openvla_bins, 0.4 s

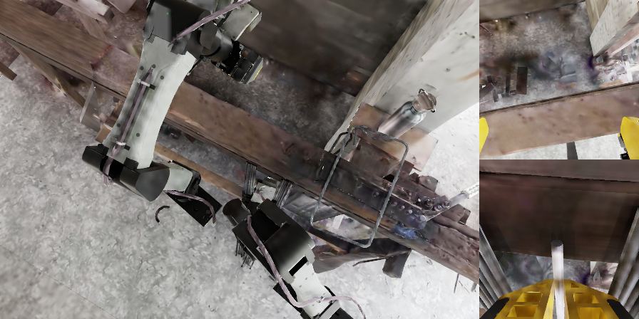R 83 81 944, 34 -68 66, 93 34 -13, 5. L -15 -227 658, 30 -13 94, 78 60 -17, 94. Camera 874, 0 -29 -96

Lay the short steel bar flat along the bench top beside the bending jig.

129 126 131 125 125 127 51 128 128 128 128 128 128 255
